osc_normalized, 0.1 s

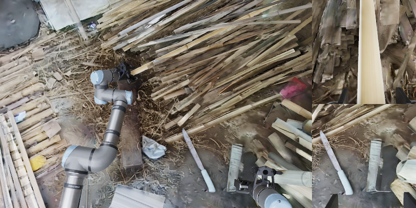R 369 -358 418, 47 2 -88, 2 -100 -1, 87. L 1033 243 137, 57 -60 -56, -81 -54 -23, 67. Camera 81 2 1591, 45 5 -89, 12 -99 0

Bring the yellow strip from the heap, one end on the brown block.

[0.000, 0.000, 0.000, 0.000, 0.000, 0.000, -0.99, 0.000, 0.000, 0.000, 0.000, 0.000, 0.000, 0.40]
